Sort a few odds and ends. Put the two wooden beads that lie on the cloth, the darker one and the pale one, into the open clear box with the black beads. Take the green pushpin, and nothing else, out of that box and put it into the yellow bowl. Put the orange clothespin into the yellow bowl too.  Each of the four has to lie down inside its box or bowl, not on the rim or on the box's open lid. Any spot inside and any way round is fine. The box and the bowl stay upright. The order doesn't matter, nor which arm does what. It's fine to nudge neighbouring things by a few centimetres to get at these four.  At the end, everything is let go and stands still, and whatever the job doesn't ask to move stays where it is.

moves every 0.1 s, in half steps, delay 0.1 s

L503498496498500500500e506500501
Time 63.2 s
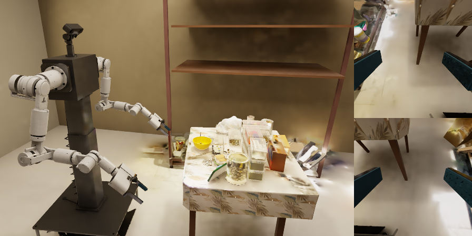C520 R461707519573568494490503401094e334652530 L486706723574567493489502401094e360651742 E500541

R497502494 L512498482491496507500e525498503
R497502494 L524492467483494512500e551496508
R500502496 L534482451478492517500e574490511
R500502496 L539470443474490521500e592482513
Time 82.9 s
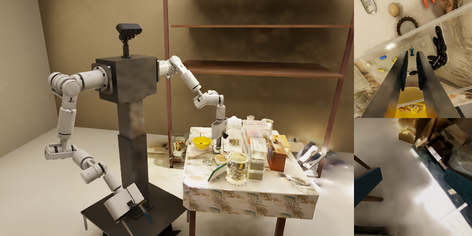C520 R467706461558568456438502421094e365652538 L569686609500600500446500416012e559616675 E500541

L500512500e484520500
L498508501
L500502500500500500493
L500500500500500500493
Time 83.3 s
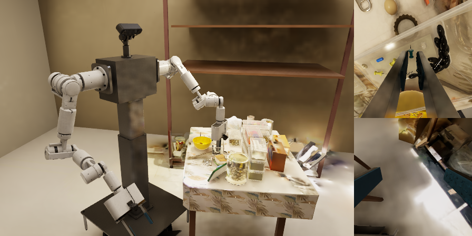C520 R467706461558568456438502421094e365652538 L568688609501600500445500416009e557618675 E500541

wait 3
L500500500500500500506
L500488500
L500478500
L500474500
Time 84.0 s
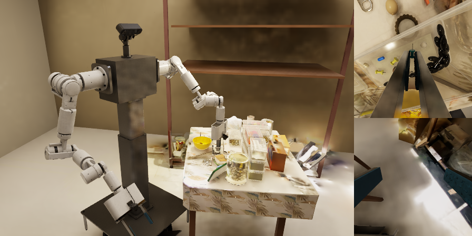C520 R467706461558568456438502421094e365652538 L568686609501600500445501416006e557617675 E500541

L500474500
L500474500
L500472500
L502472499
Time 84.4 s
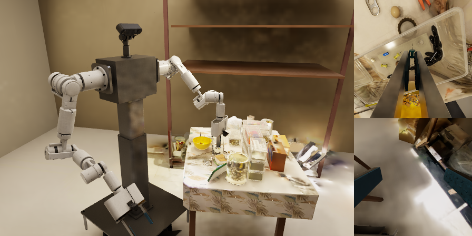C520 R467706461558568456438502421094e365652538 L568681609501600500445500416006e558616674 E500541

L502474499
L500474500
L500474500
L500472500
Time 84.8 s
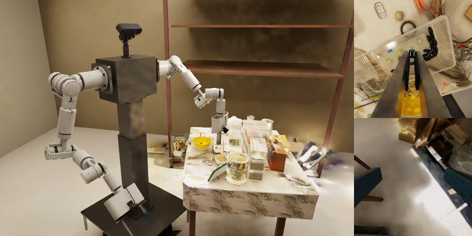C520 R467706461558568456438502421094e365652538 L568675609501600500445501416006e560613673 E500541

L500472500
L500484500
hold
hold
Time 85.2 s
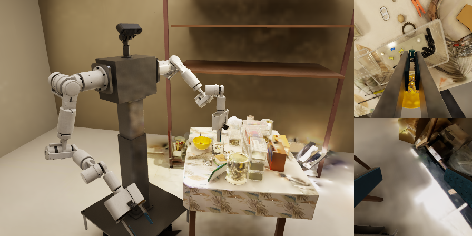C520 R467706461558568456438502421094e365652538 L568671609501600500445500416006e560612673 E500541

hold
L474496509503500503500e497506503
L421486536509500508500e490516503
L393476559513500510500e485524504
L416480552511502507500e488520504
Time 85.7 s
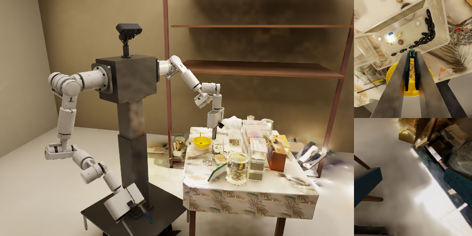C520 R467706461558568456438502421094e365652538 L555668616496600506446503416006e559613673 E500541

L468492524505502503500e494508502
L495500504
L500500500
hold
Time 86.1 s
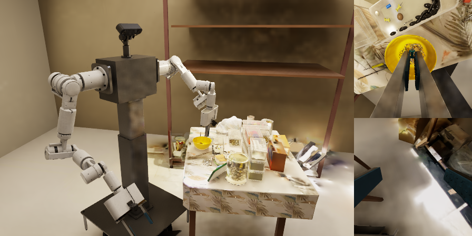C520 R467706461558568456438502421094e365652538 L550667620494599508445504416006e558616674 E500541

hold
L491536505501500502500e491516508
L473602514507500505500e475542520
L468612518509500505500e470546520
L482556512505500503500e485524510
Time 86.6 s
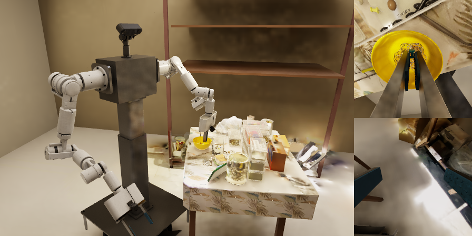C520 R467706461558568456438502421094e365652538 L546683622492599513445506417006e555620676 E500541

L498510504
hold
hold
hold
L500500500500500500519
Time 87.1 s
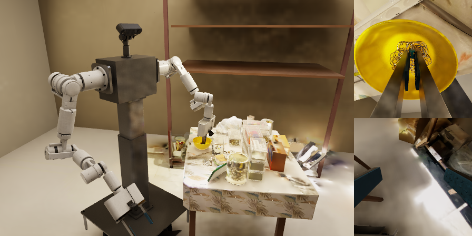C520 R467706461558568456438502421094e365652538 L545684622492599513445506417006e554623677 E500541

L500498500500500500519
L500494500500500500510
L500494500e489510496
L500484500e488510492
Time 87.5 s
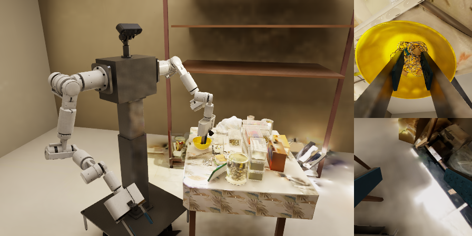C520 R467706461558568456438502421094e365652538 L546683622492599513445506417024e554622676 E500541

L498476501
L500474500
L500472500
L500472500
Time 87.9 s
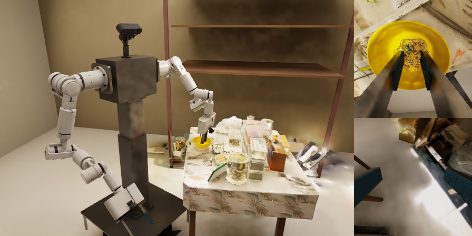C520 R467706461558568456438502421094e365652538 L546679622492599513445506417024e553623675 E500541

L500474500
L500474500
L500472500
L500484500
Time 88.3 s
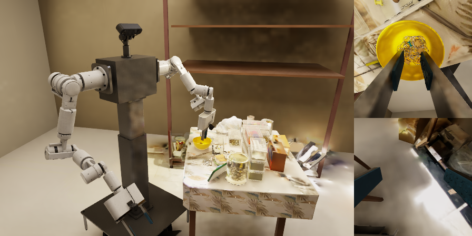C520 R467706461558568456438502421094e365652538 L546673622492599513445506417024e554621673 E500541

L500496500
L500500500
hold
L509498492500496500500e503496497
L535496479499488498500e509484492
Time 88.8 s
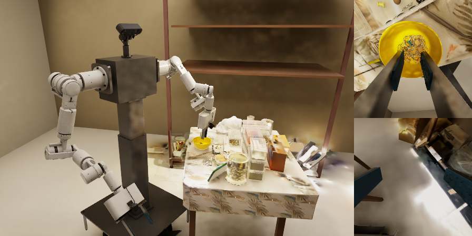C520 R467706461558568456438502421094e365652538 L546672622492599513446506416024e555619672 E500541

L565492466498480494500e517470486
L588484457495472491500e522460482
L602478454494468492500e523454481
L605476458494468492500e523450481
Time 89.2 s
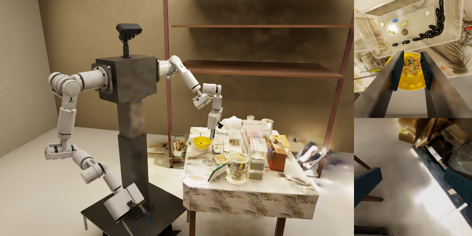C520 R467706461558568456438502421094e365652538 L564669613494599509464506407024e559612669 E500541

L597474467492470493500e520454484
L575478478493478495500e515464490
L547486488497486497500e509476492
L517494496e502490496
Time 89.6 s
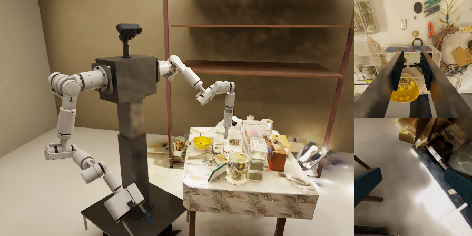C520 R467706461558568456438502421094e365652538 L580665608497600504481503402024e562605667 E500541

hold
hold
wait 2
L506526495499490498500e494512502
L517584486496468495500e481538505
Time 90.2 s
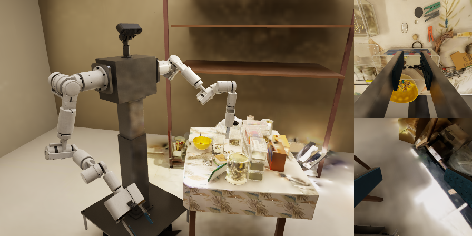C520 R467706461558568456438502421094e365652538 L582666607497600503485502401024e561606666 E500541

L522624490495456494500e471556508
L516602497496466495500e475546507
L506544501499486498500e490518503
L500508500
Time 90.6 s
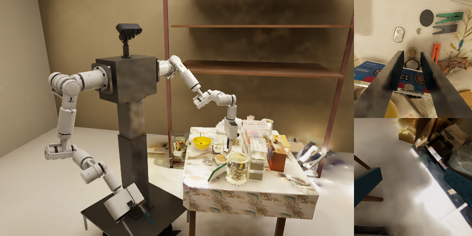C520 R467706461558568456438502421094e365652538 L585686606500600500508500400024e557613668 E500541

hold
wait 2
L497510503
L494522502
L496518501
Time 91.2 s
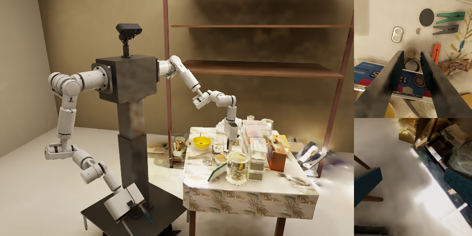C520 R467706461558568456438502421094e365652538 L585687606500600499508499400024e557614668 E500541

L498514501
L500514500
L498510501
L500506500
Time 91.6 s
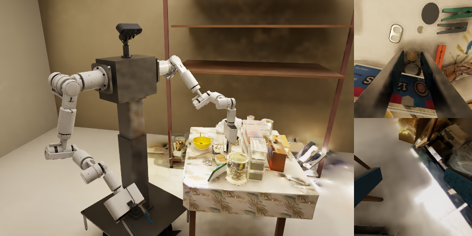C520 R467706461558568456438502421094e365652538 L584690606500600500509500400024e556615668 E500541

L500502500500500500483
L500500500500500500483
L500500500500500500492
hold
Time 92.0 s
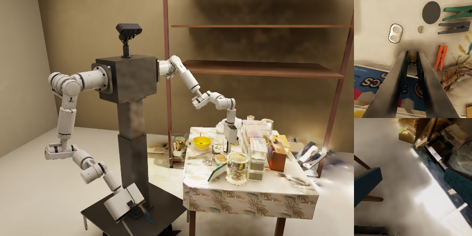C520 R467706461558568456438502421094e365652538 L584690606500600500509500400012e556615668 E500541

hold
hold
L500490500
L500478500
L500474500
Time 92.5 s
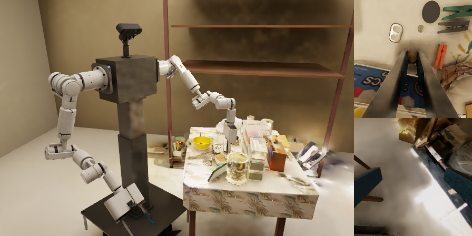C520 R467706461558568456438502421094e365652538 L584688606500600500508500400012e556614668 E500541

L500474500
L500474500
L500474500
L500474500
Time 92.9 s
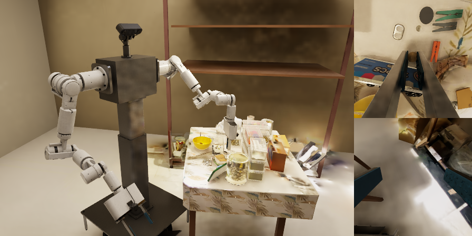C520 R467706461558568456438502421094e365652538 L584683606500600500508500400012e557613668 E500541

L501474502
L500474500
L499474498
L496474501
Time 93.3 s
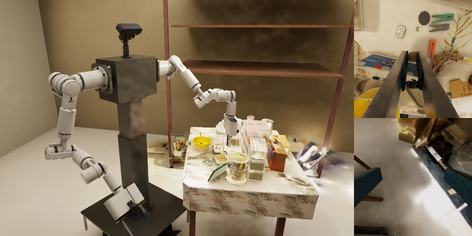C520 R467706461558568456438502421094e365652538 L584678606500600500508500400012e558611668 E500541

L491476502
L488478502
L486480501
L483484504
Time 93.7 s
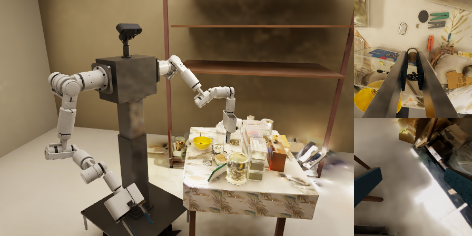C520 R467706461558568456438502421094e365652538 L581672606500600500508500400012e559611668 E500541

L480486504
L478486505
L478486505
L478486502
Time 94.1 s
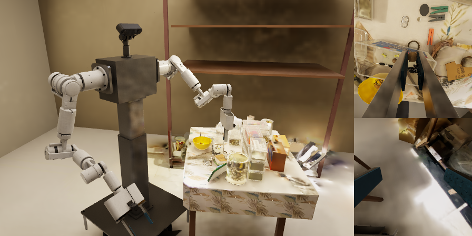C520 R467706461558568456438502421094e365652538 L577669607501600499508499400012e559611668 E500541

L478486502
L478486505
L478488505
L480488504
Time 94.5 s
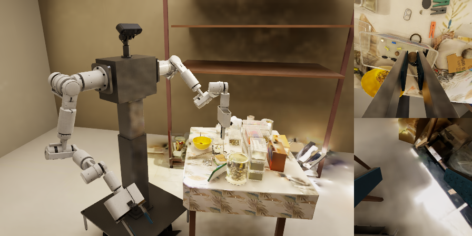C520 R467707461558568456438502421094e365652538 L573666608501600499509499400012e558612668 E500541

L480486504
L487492503
hold
hold
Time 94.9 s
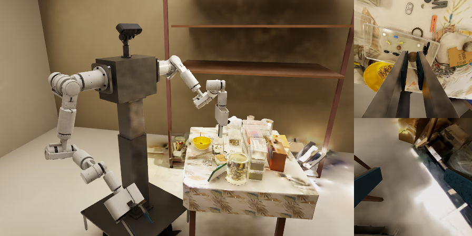C520 R467707461558568456438502421094e365652538 L570664609501600499509499400012e557614669 E500541

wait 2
L497544497e491518508
L490628498e472552525
L487642506e466558531
L492570509e483530517
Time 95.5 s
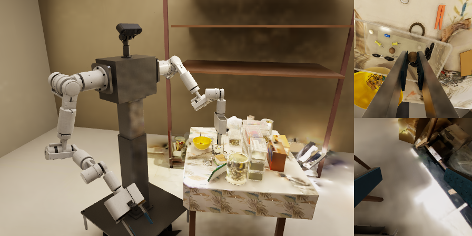C520 R467707461558568456438502421094e365652538 L567684609500600500508500400012e554619671 E500541

L498512504
hold
hold
hold
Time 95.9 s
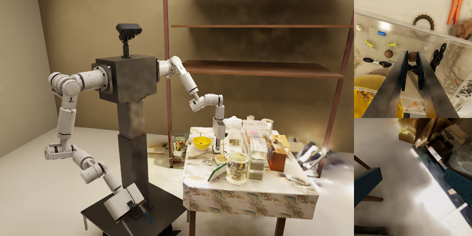C520 R467707461558568456438502421094e365652538 L567686609500600500508500400012e552622673 E500541

L500500500500500500514
L500500500500500500513
L502496499500500500506
L500492500
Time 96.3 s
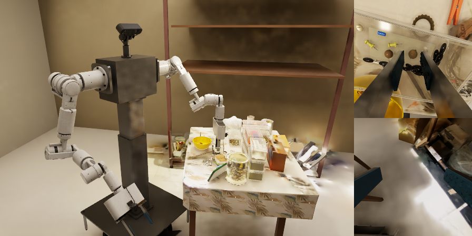C520 R467707461558568456438502421094e365652538 L567685609500600500509500400024e552622672 E500541

L500484500
L500478500
L500476500
L500476500
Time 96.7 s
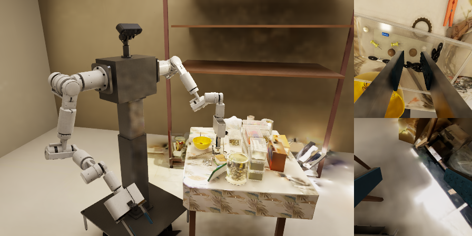C520 R467707461558568456438502421094e365652538 L567681609500600500508500400024e553621672 E500541

L502476499
L500474497
L503476497
L506476495
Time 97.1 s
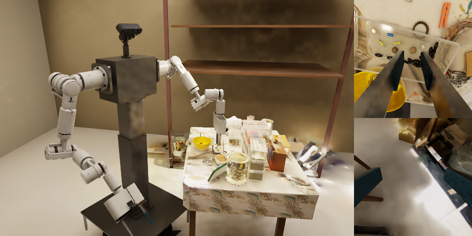C520 R467707461558568456438502421094e365652538 L568676609500600500508500400024e554619671 E500541

L508478494
L511480491
L514482489
L514484489
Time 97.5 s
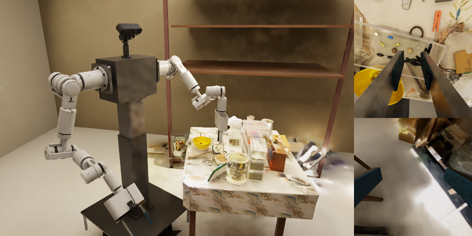C520 R467707461558568456438502421094e365652538 L570672607500600500509500400024e556616669 E500541

L516486487
L517486486
L514486486
L514486486
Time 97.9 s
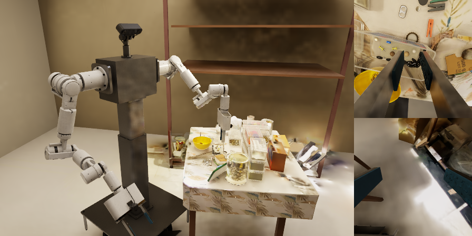C520 R467707461558568456438502421094e365652538 L574668605500600500509500400024e557611665 E500541

L517486486
L517486486
L516486487
L516486487
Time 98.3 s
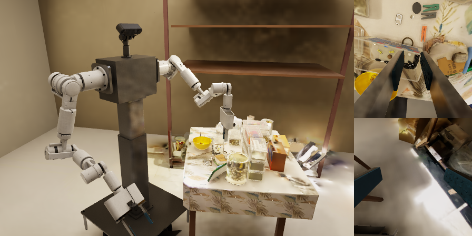C520 R467707461558568456438502421094e365652538 L578665602501600500509500400024e558607662 E500541

L517486486
L514486486
L508492491
L503496497
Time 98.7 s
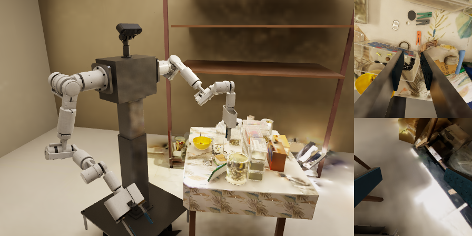C520 R467707461558568456438502421094e365652538 L580663599501600500509500400024e559604660 E500541

hold
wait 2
L502514496e497502497
L507546487e492508493
L516580482e486512489
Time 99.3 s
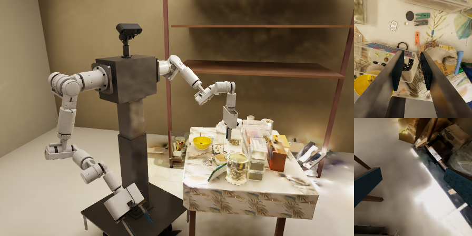C520 R467707461558568456438502421094e365652538 L581667598500600499509499400024e558604659 E500541

L521598485e484516487
L518590493500502500500e486514489
L512558498e489510493
L504522499e496502495
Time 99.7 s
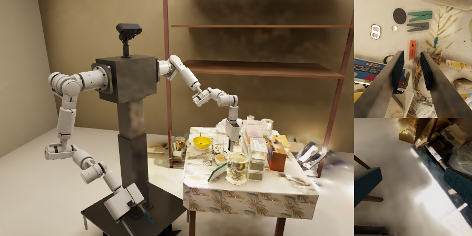C520 R467707461558568456438502421094e365652538 L585685596500600500508500400024e556606657 E500541

L499504498
hold
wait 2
L498512501
L498524501
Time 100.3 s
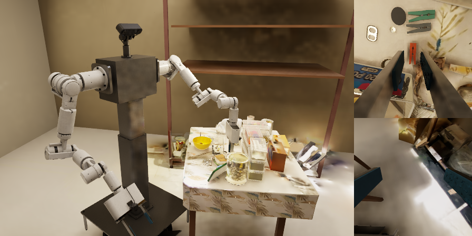C520 R467707461558568456438502421094e365652538 L585686596500600499508499400024e555607657 E500541

L498518501
L497510500
L500512500
L500510500
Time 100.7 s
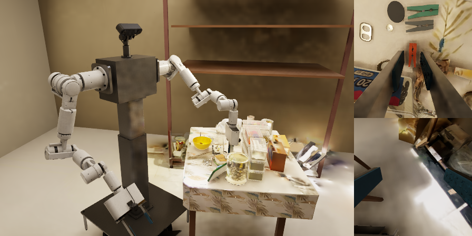C520 R467707461558568456438502421094e365652538 L585689596500600499508499400024e555608657 E500541

L500506500
L500502500500500500481
L500500500502500499481
L500500500500500500491
